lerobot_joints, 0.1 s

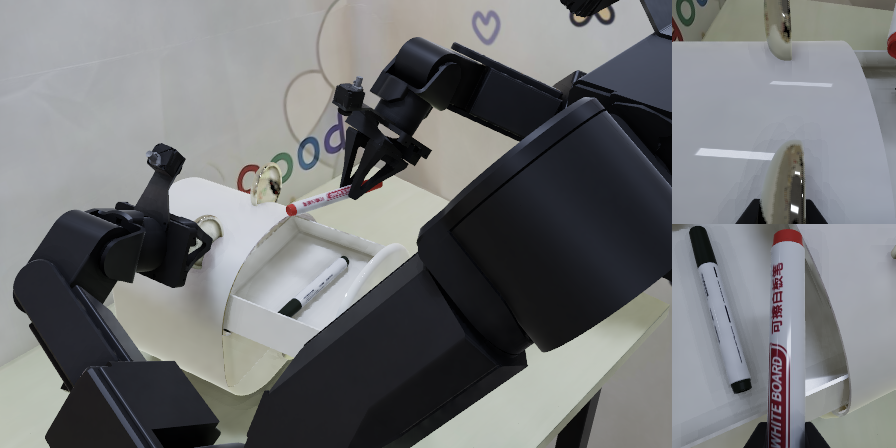R joints -35 26 33 -98 -61 41 79, 409 -54 250, 12 64 -75, 99 -16 3, 15. L joints 34 -28 -19 75 62 -67 -60, 468 142 241, 17 -85 -50, -98 -20 0, 17. Camera -187 604 814, 56 -59 -57, -73 -69 0
{"right_j1.pos": -35.4, "right_j2.pos": 25.6, "right_j3.pos": 32.7, "right_j4.pos": -98.3, "right_j5.pos": -61.0, "right_j6.pos": 40.7, "right_j7.pos": 78.8, "right_grip.pos": 15, "left_j1.pos": 34.2, "left_j2.pos": -28.4, "left_j3.pos": -19.3, "left_j4.pos": 74.6, "left_j5.pos": 62.4, "left_j6.pos": -67.2, "left_j7.pos": -59.7, "left_grip.pos": 17}

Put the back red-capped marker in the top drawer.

{"right_j1.pos": -40.9, "right_j2.pos": 23.3, "right_j3.pos": 41.4, "right_j4.pos": -96.0, "right_j5.pos": -62.6, "right_j6.pos": 39.8, "right_j7.pos": 81.1, "right_grip.pos": 0, "left_j1.pos": 34.2, "left_j2.pos": -28.4, "left_j3.pos": -19.3, "left_j4.pos": 74.6, "left_j5.pos": 62.4, "left_j6.pos": -67.2, "left_j7.pos": -59.7, "left_grip.pos": 6}
